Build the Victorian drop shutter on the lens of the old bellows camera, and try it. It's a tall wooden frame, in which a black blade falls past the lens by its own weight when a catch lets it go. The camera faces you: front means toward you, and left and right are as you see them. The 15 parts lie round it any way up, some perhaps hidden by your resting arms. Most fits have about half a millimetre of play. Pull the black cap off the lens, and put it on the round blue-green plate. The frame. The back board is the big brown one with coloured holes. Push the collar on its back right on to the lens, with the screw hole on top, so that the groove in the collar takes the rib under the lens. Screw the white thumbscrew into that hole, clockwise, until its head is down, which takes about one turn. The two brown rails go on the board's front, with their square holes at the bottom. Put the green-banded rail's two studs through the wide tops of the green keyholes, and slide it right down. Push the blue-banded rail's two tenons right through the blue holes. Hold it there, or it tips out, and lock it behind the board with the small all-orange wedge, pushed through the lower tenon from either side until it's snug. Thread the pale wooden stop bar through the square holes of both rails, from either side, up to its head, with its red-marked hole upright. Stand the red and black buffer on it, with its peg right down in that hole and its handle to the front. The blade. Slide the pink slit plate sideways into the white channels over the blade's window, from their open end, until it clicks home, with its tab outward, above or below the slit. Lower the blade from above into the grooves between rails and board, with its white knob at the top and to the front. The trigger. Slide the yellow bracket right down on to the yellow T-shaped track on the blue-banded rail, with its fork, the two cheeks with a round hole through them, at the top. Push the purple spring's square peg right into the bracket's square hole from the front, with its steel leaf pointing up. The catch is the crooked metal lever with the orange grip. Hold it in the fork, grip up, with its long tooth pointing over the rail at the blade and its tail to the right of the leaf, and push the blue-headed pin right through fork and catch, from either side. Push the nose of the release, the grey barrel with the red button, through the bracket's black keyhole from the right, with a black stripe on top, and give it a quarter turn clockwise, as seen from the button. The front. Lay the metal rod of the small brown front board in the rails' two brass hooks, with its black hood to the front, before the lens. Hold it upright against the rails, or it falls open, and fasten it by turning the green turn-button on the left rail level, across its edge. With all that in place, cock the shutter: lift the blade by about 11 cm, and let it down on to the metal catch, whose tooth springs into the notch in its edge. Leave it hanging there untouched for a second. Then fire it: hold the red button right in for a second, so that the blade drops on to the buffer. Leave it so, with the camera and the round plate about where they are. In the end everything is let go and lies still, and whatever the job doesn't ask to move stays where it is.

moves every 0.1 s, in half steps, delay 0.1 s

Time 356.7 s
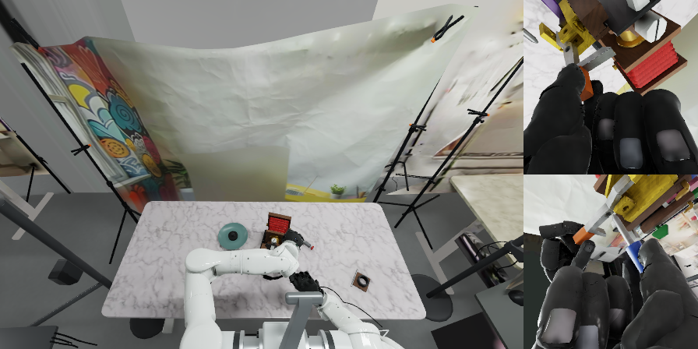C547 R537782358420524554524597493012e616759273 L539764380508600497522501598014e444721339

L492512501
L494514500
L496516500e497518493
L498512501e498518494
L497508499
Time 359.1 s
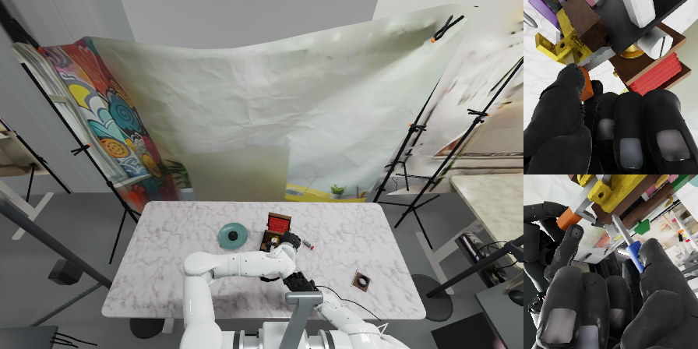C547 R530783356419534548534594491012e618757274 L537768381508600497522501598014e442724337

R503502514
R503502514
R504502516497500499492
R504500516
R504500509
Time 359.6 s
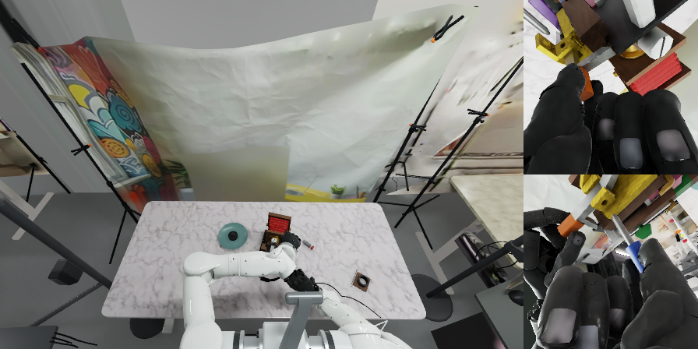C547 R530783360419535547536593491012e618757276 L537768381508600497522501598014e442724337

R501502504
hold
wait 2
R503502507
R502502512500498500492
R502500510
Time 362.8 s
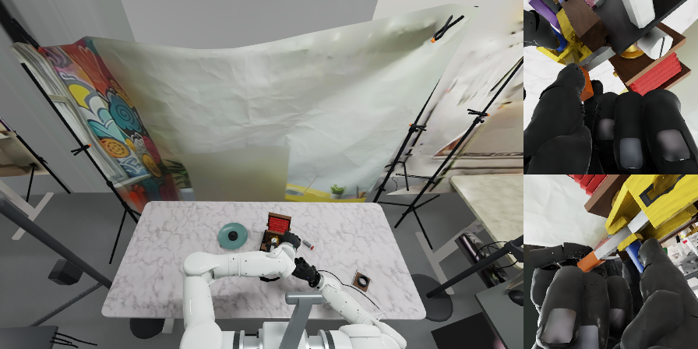C547 R534782373419535546536593492012e615759284 L537768381508600497522501598014e442724337

R502502506
R502502506
R502502506
R502502506
R502502506
R502502506
R502502506
R502502506500502500531 L499500498500500500528
R502502506500502500531 L499500498500500500528
R501500504498500501516 L500502500500500500515
hold
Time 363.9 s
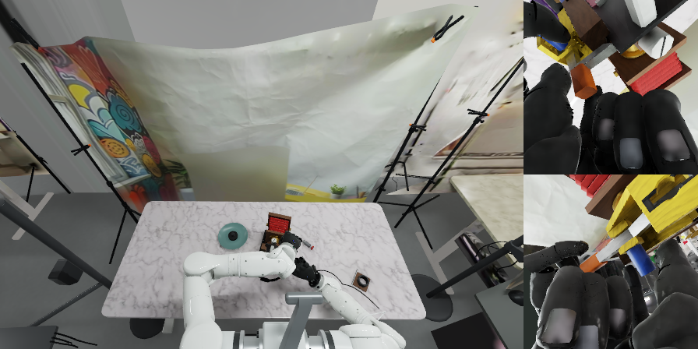C547 R534783373419535546536593491035e615759284 L537768380508600497522501597034e442724337

hold
hold
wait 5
R517492478498504501500 L500470500
R534484455494508502500 L499442498
R524488463494506502500 L503448501
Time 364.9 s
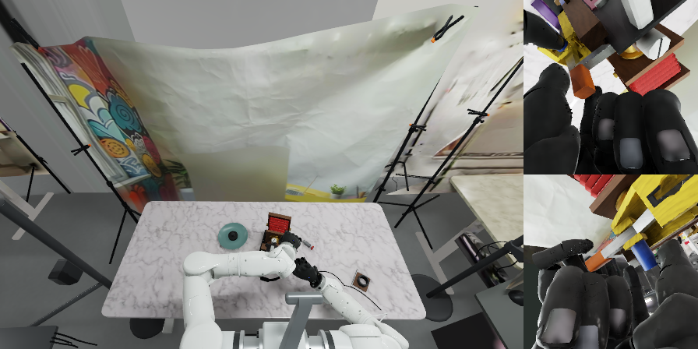C547 R538781370420536548535593488035e618757281 L536764380507600497522502598034e441723337

R515490479488510502500 L477464502503500497500
R523492487482518505500 L446470499503498497500
R519494482482516505500 L446468504
R517498493484514504500 L447478501502500495500
R522502507482516505500 L436484501502502495500
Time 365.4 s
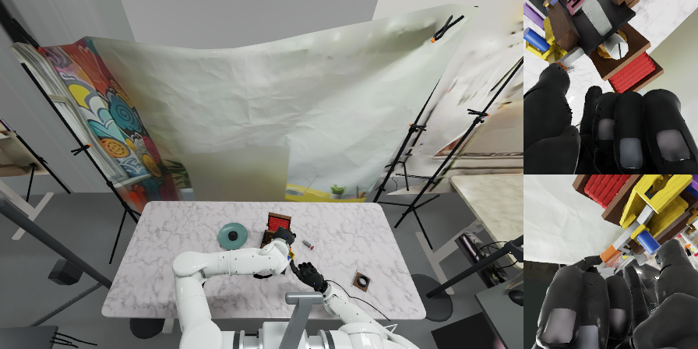C547 R543780366425541553530591472035e624751273 L526757381510599499521499598034e431720334

R526504511482516505500 L428492502503500497500
R524506512482516505500 L432492501503500497500
R524508518482518505500 L429494500500500496500
R522510519482518505500 L429494500502498495500
R519510521482516505500 L430494501
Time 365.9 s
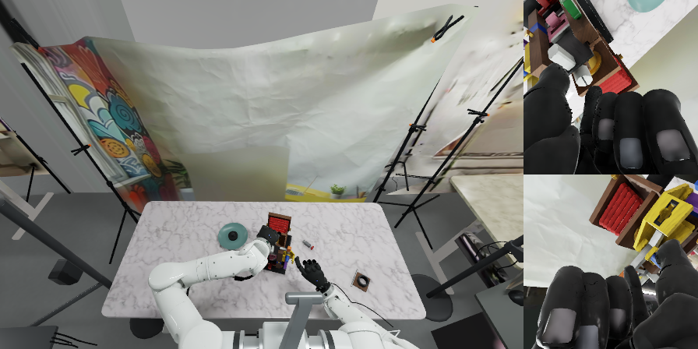C547 R550782371432547557520586453035e626749269 L508755381514599501520496598034e414719322

R517512521482516505500 L429496500501500497500
R517512521482518505500 L430494501503500497500
R515514522482518505500 L430494501503500497495
R512514525482518505500 L430496501502500495495
R512514525482518505500 L428496502
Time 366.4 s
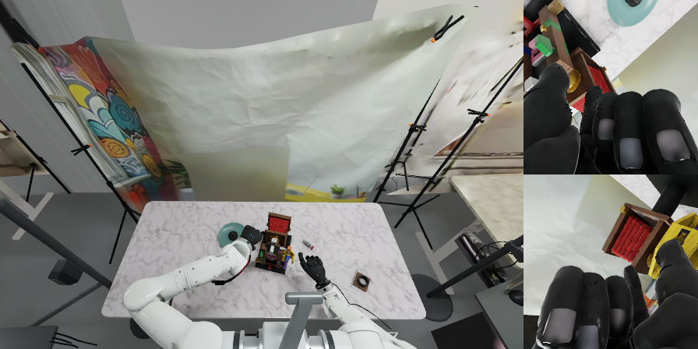C547 R555786377440554558508577437035e625750269 L490755382517598503521494598033e401716306

R512512525482516505500 L427496500501498497500
R513514527482516505500 L428494502
R511512528484518504500 L428496502503498497500
R511514528484518504500 L428496502
R508514527482518505500 L426498503501498497500
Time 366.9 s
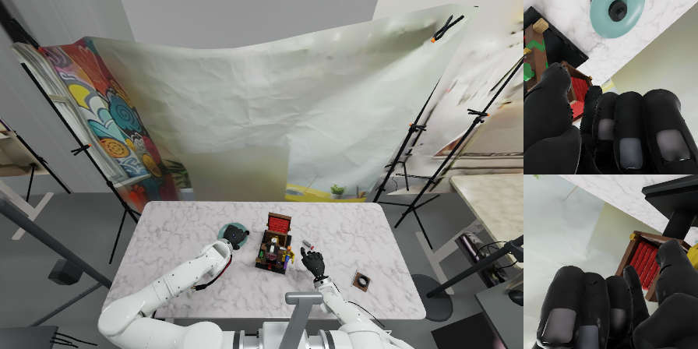C547 R559791384447562558494566425035e623753271 L472754382520598504520492598033e393710290

R510514526482518505500 L427496505
R508514527483516507500 L424498504503498497500
R509516529482516505500 L424496504
R511518528482518505500 L425500501501498497500
R513520534479522506500e469524520 L456500502
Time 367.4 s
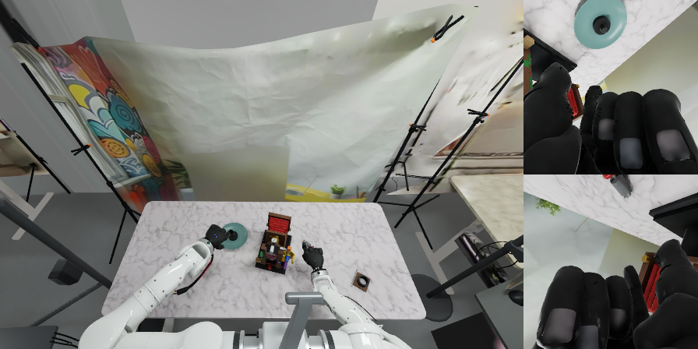C547 R562795392454569555479552417035e618757275 L454753383523597506520489597033e390704278

R515526539474524506500 L483502500
R520522546474526506500
R520520546474526506500
R517520545474526506500
R517520545474526506500
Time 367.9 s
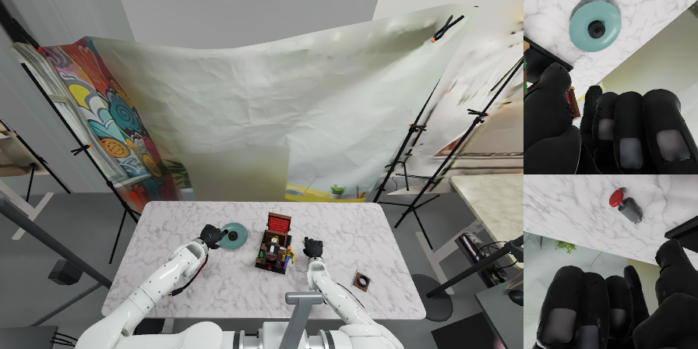C547 R566801402461579546457529415035e610761285 L452753383523597506519489598032e390703275

R518518547474526506500
R521514548474526506500
R513508529486516501500e464506533
R512508525487514501500e464506529
R511518522481518505500
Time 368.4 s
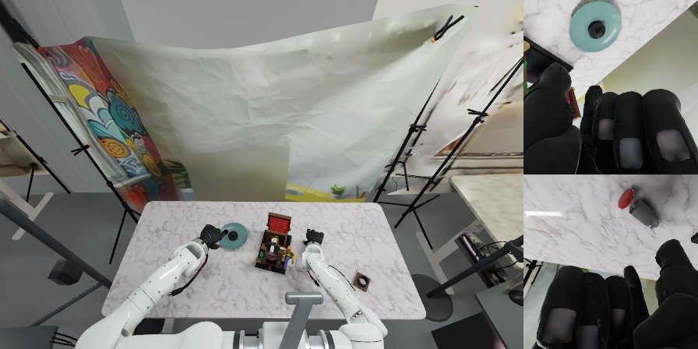C547 R570805411466586537441511420035e602762298 L451753383523597506519489598032e390703275

R513510529484516504500
R507514519490510502500
R501518508494508500500
R498520501494506500500e473510502
R496518501e474510499
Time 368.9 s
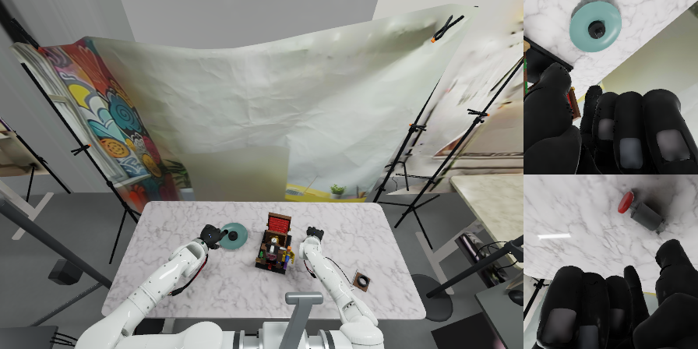C547 R571808416467589533433503425035e596762305 L452753383523597506519489598032e390703275

R498520501496504501500
R501518502496504501500
R499512503496504501500
R501506502
hold
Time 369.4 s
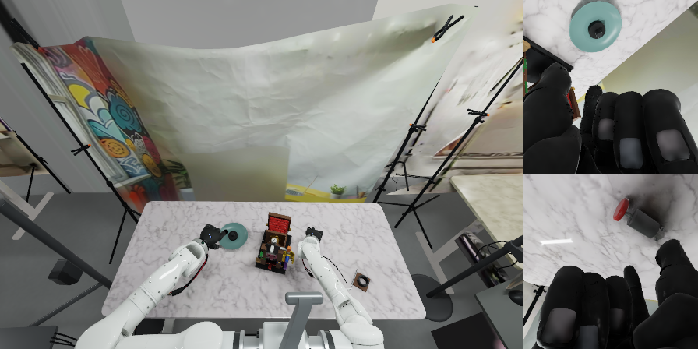C547 R571811416467589531432500427035e592763306 L452753383523597506519489598032e390703275

hold
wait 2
R502524495499502498500
R505540492
R506542487497502497500
R507534491
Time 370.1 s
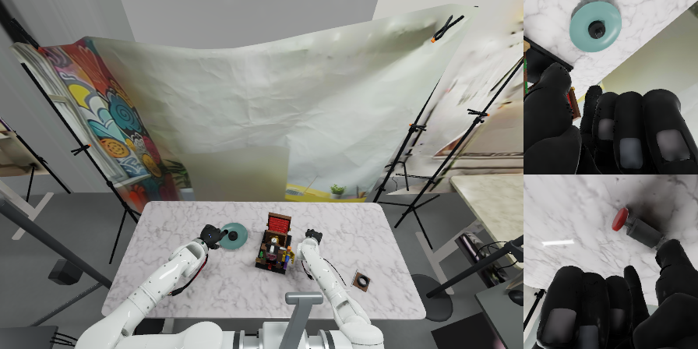C547 R572817415468590531430500428035e590764305 L452753383523597506519489598032e390703275

R506528493497502499500
R505528492
R504522494e481510490
R502518495e481510490
R502512495
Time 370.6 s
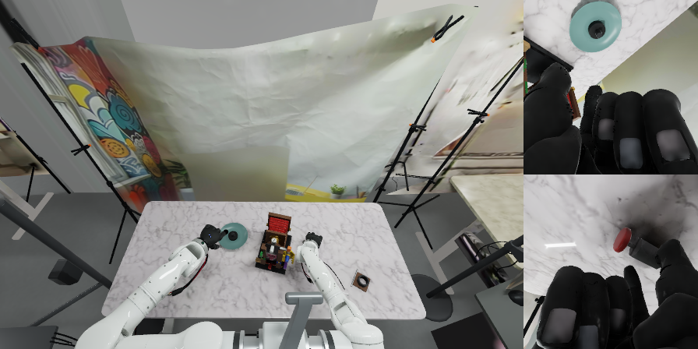C547 R572822414469590530430499429035e588765304 L452753383523597506519489598032e390703275

R503510497
R503514497
R502518495
R503514497
R499506498499500498463
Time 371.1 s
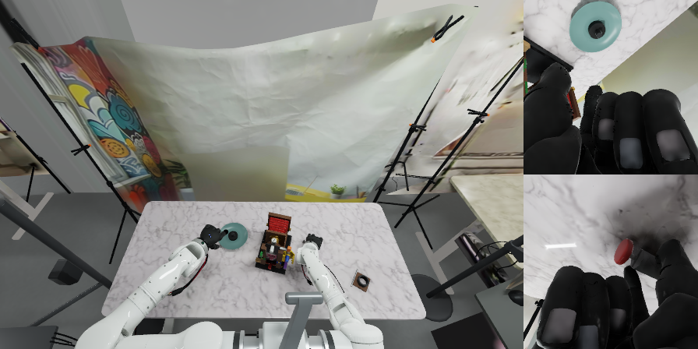C547 R573825413469590530430500429035e587765303 L452753383523597506519489598032e390703275

R499502498499500498463
R497500499500500500486
R498500501500500500486
R498500501500500500486
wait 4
R500482500502498499490 L514524492496502495500
R500462500504496499490 L528550483492504490500
R501450502507494497490 L534566478489504489500
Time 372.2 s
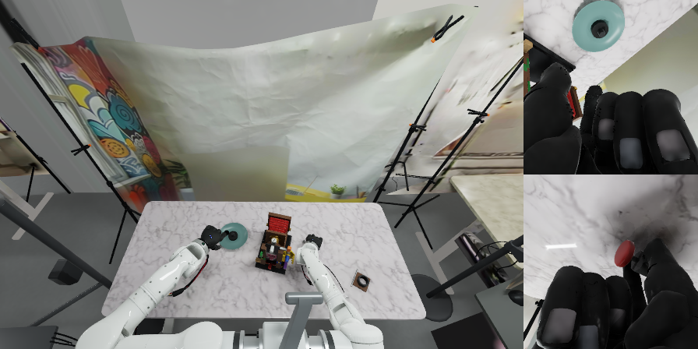C547 R573822413470590530430501429018e588766302 L454758381526596504520491597032e390704276

R498468501506496498490 L520542486493502494500
R496476489509492496490 L528532485493502492500
R495474476516488492490 L543534483489504489500
R494470472520486490490e519516443 L555546476487506488500
R490474468519486493490e515514440 L560524479489506487500
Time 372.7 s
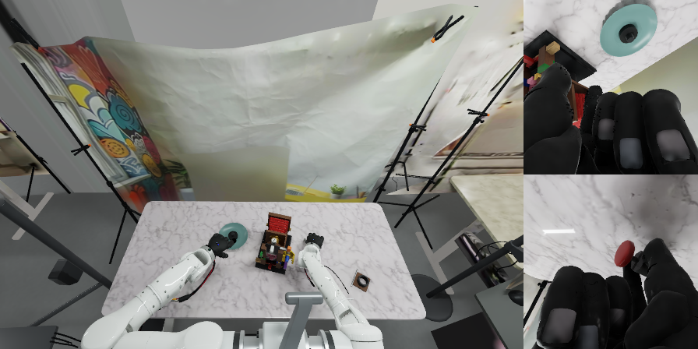C547 R573814410472588538436513424018e593767295 L464768376535594494523497597032e391707280

R493476464519486495490 L567506480489506487500
R494476462519486493490 L570494481490506487500
R495484476511492496490 L543494490495504491500
R493486477511490496490 L540488493495502493500
R492480469517488493490 L557480491495502491500
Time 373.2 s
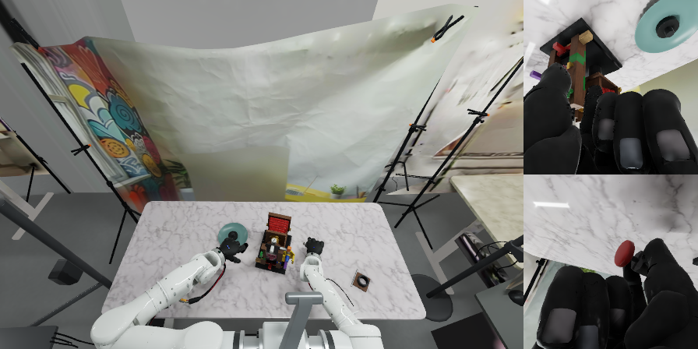C547 R571809403472583548445527421018e598768283 L478769372544589485526503596032e392711286

R490482459519486493490 L572474487496504491500
R492488473511490496490 L543482494498502494500
R494488472511490496490e504500460 L545488493506496493500
R491480467517488493490e506498450 L558492490514490492500
R492482458517488493490 L577494477513492490500
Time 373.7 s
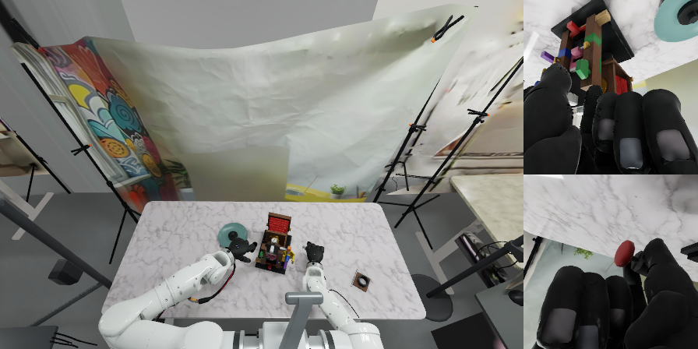C547 R569805394471578556455540420018e602767273 L492765370550586489524498597032e394715292

R497486475511492496490 L547498484506496493500
R495486476511492496490 L548504486508494493500
R494480468517488493490 L558508490512488493500
R492482458518486491490 L579512476511492489500
R496488474511492496490 L547508484506496493500
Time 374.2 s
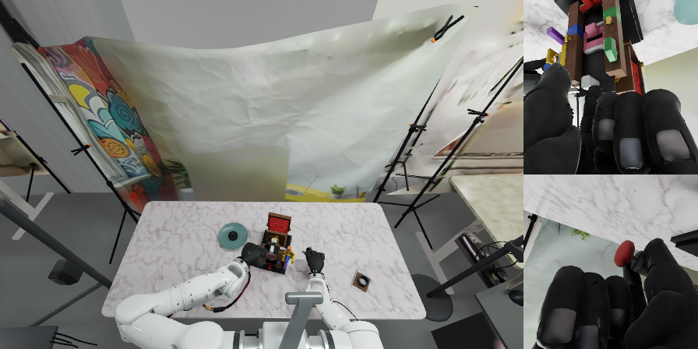C547 R568801386469571563466553423018e605765263 L507765367556583503515486598032e400724299

R492488475511492496490 L545516485507496495500
R492482469517488493490e505490464 L556518489512490493500
R491482461517486493490e506486459 L571526479511490489500
R497490475509492496490 L544520487506494493500
R495490481510492494490 L541520489505496496500
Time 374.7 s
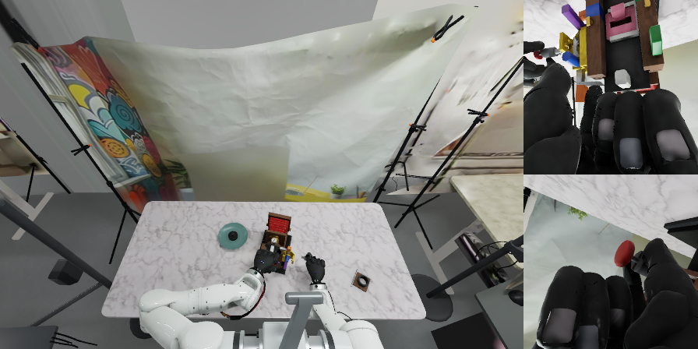C547 R566798379466565568474563427018e607762256 L520769363561578512509478597032e410736307

R490486480515490494490 L543516494509492496500
R491492478511492496490 L548520486507494495500
R495494481507494495490 L537518490507494495500e538556487
R494494485507494495490 L528514494505496496500e531554475
R494494490506494498490 L518512495
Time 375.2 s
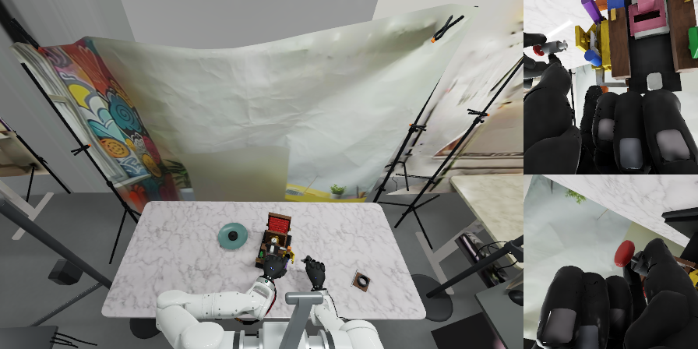C547 R564795375464560572482571432018e608761253 L530772361563575522503470595032e418746308

R490500495 L507504502
R487502499502498499490e486508497 Le505520479
R484500502504498499490e482510498 Le504524471
R486500503
R487500505504498499490
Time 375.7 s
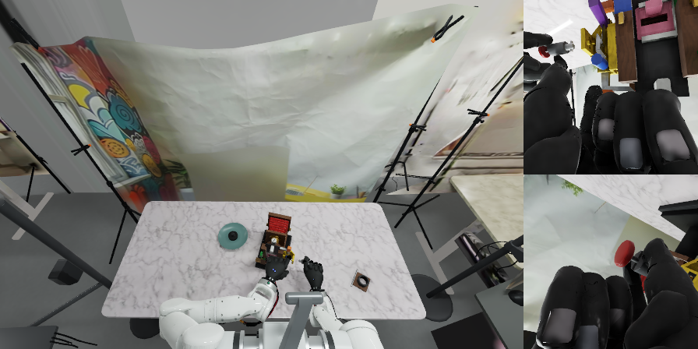C547 R561795375464558573484573433018e607762253 L531773361563574522502471596032e420751303

R484500504
R490500502 Le507524469
R496498500 Le507524469
L498504501
hold
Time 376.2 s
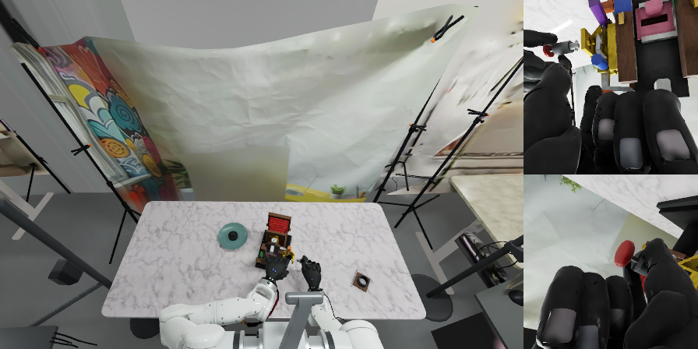C547 R559795375463558573484574434018e605763254 L531773361563574522502470596032e421754300

hold
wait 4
R494502500
R488502502497502499490
R484502504
R482500505497504499490
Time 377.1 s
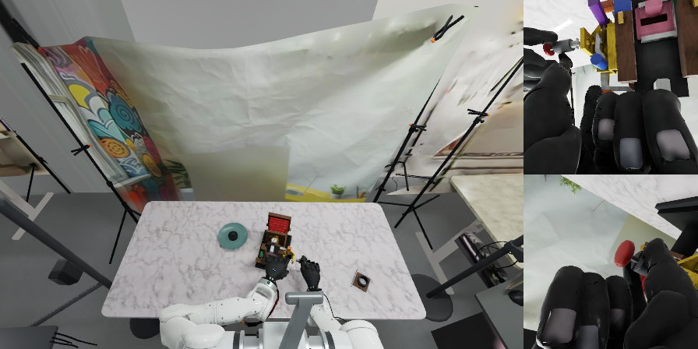C547 R557795376464559573484573433018e605763254 L531773361563574522502470596032e421754300

R486500503
R490498502
R494498502
R493498503e484506493
R493498503e483506494
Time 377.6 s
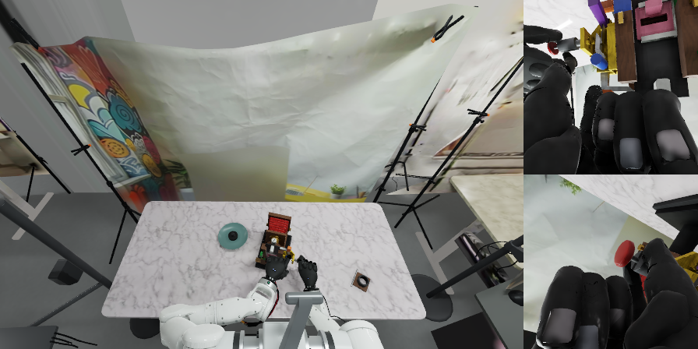C547 R554795376466559573484573433018e602764255 L531773361563574522502470596032e421754300

R495502504
R493502503
R487502505
R486502503
R493502503
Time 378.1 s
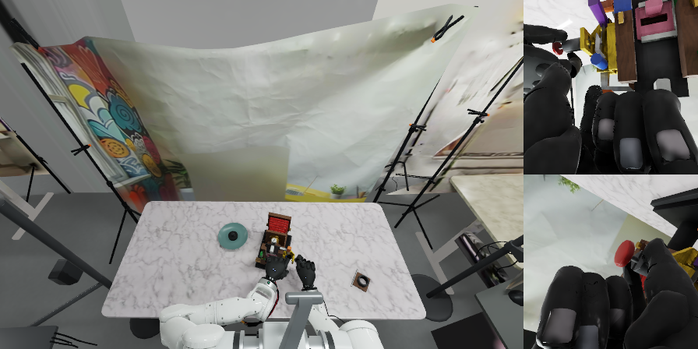C547 R552795377466559573484573433018e600765254 L531773361563574522502470596032e421754300

R496502501
R494502502
R493502503
R494502502
R494502502e487504494
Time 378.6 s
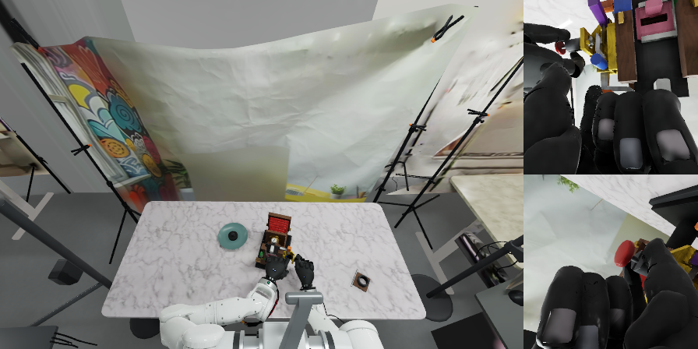C547 R552795377466559573484573433018e599766255 L531773361563574522502470596032e421754300

R494502500e489502494
R496502500
R496502500
R496502500
R496502500
R496502500
R496502500
R496502500
R496502500484494504490
R496500501471492507490
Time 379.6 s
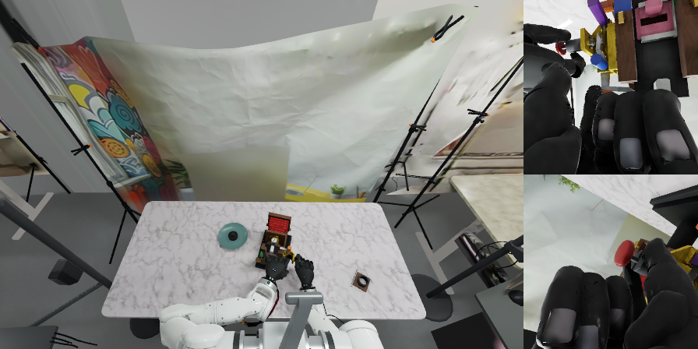C547 R552795378465562570484570430018e599766255 L531773361563574522502470596032e421754300

R496498500467496509490
R496500500467498509490
R496500500467498509490
R496500500465498509490
R496500500465498509490
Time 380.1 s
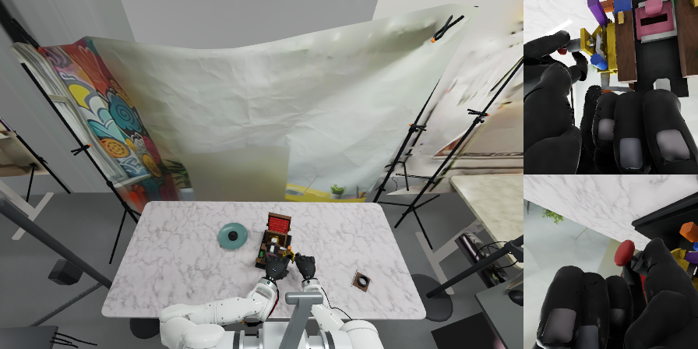C547 R552795378459578548480544412018e603765257 L531773361563574522502470596032e421754300

R496498500467498509490
R496498500467498509490
R496498500467498509490
R496498501467498509490
R496498501467498509490
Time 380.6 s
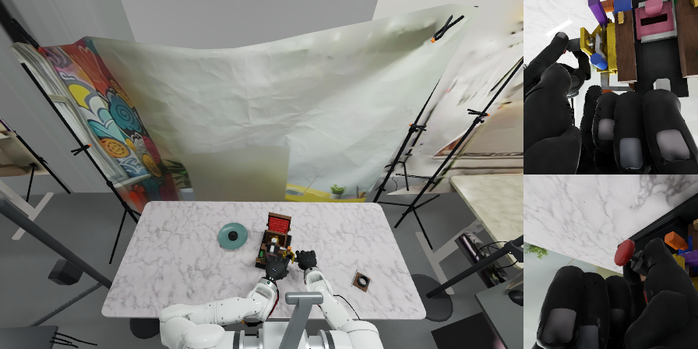C547 R552795378453585522479513403018e603766266 L531773361563574522502470596032e421754300

R496498501467498509490
R497500503467498509490
R497500503467500509490
R497500503465500509490
R497498503465498509490
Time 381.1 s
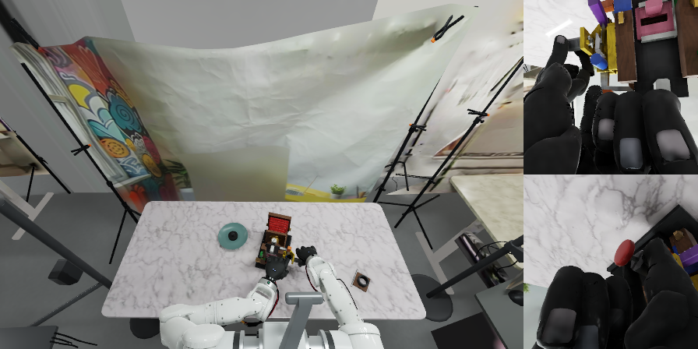C547 R552795377446584494480480404018e601767279 L531773361563574522502470596032e421754300

R497500503467498509490
R497500503467500509490
R497500503467500509490
R497500503467500509490
R497500503465500509490
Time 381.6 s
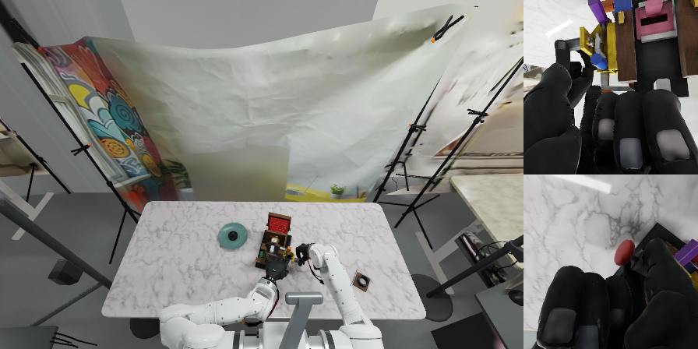C547 R551795377441574469482451415018e598765294 L531773361563574522502470596032e421754300

R497500503466500511490e509472561
R497500503466500511490e517466560
R497500503466498507490
R497502503466498507490
R497502503481500505490
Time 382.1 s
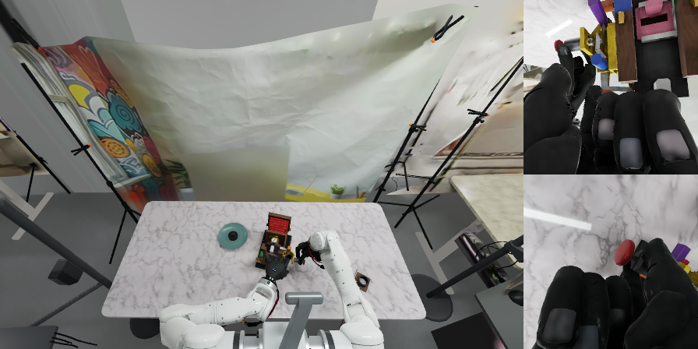C547 R551795377436557448488426434018e599760306 L531773361563574522502470596032e421754300

R497500503494500502490e511488513
R496500500e515490505
hold
hold
hold
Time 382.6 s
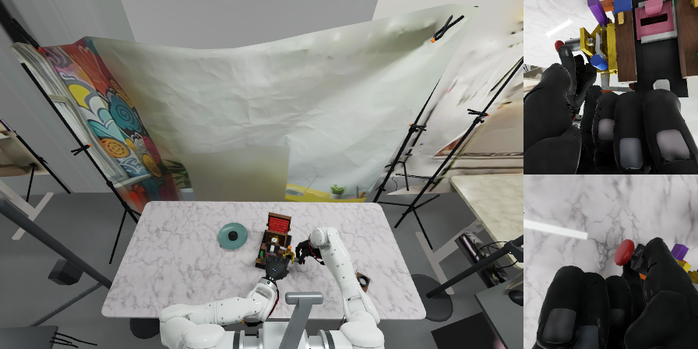C547 R552795378436555447488424436018e599758310 L531773361563574522502470596032e421754300

hold
R498500501499500503523
R498500501499500503523
R498500501501500502514
hold
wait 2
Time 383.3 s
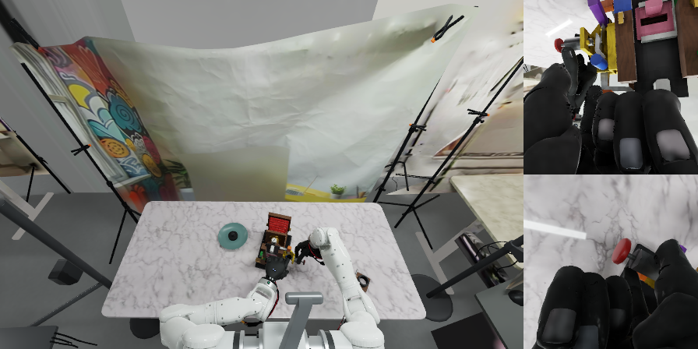C547 R551795378435554447489424436033e601756310 L531773361563574522502470596032e421754300

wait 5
R507476517
R517452532502498499500
R542458526513494495500e544466515
R566482511521490492500e570470486
R558496499516490492500
R550502491513490495505
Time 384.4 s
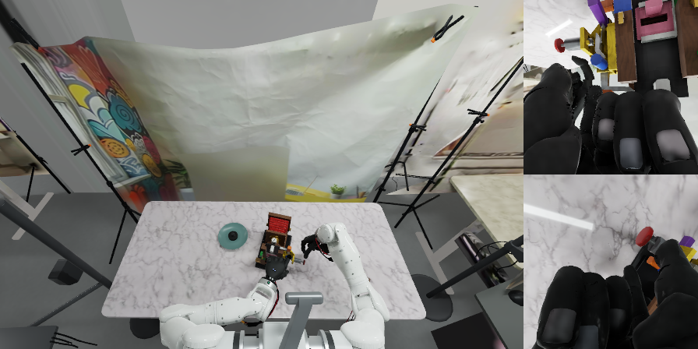C547 R562788382440562449490432428033e609751309 L531773361563574522502470596032e421754300

R560508488516490496505e561478459
R568512488517492493500e568470454
R569516484516490492507
R566516481515488494506
R566514483515490494500
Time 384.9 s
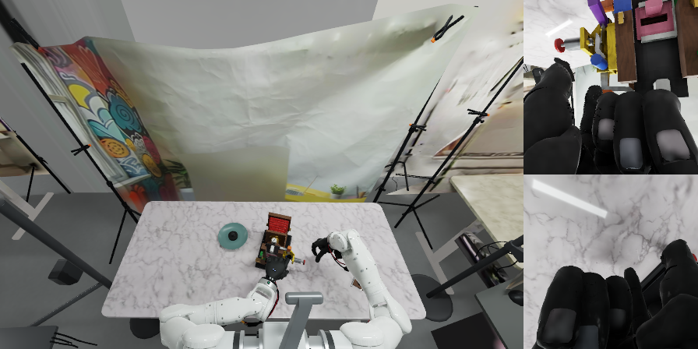C547 R579791379448572454495444418043e622746299 L531773361563574522502470596032e421754300

R564514484515492494506
R566514483516492496506
R566514483516490496500
R566516483515490494506
R568516482515492494506
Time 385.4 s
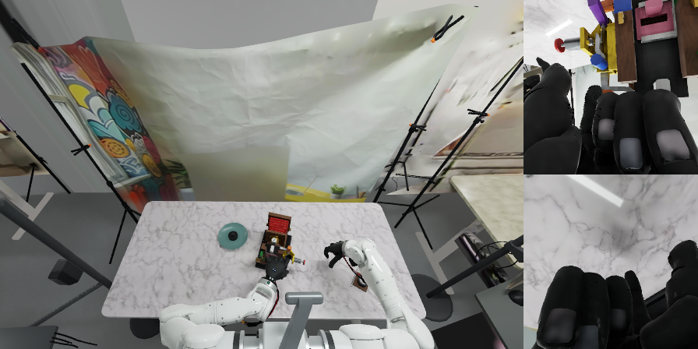C547 R595794375455580461501457410050e632740285 L531773361563574522502470596032e421754300

R569516484515492494500e533456453
R569516484514492492506e530454456
R572518481514492492505
R570520481515492494500
R572520481515492494506
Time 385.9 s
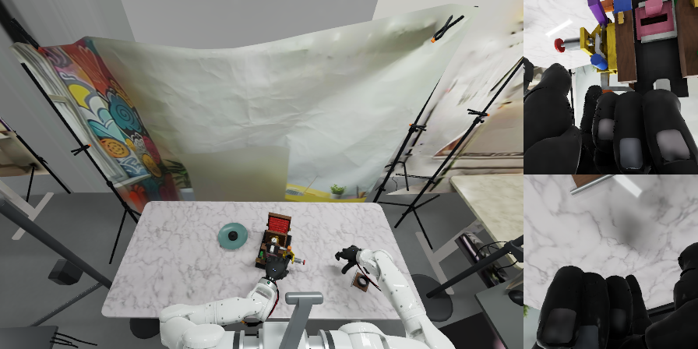C547 R612798372462588471507471404056e638730274 L531773361563574522502470596032e421754300

R572520481515492494506
R573518483514494492500
R573518483514494492505
R574518482515492494505
R572520481513492495500
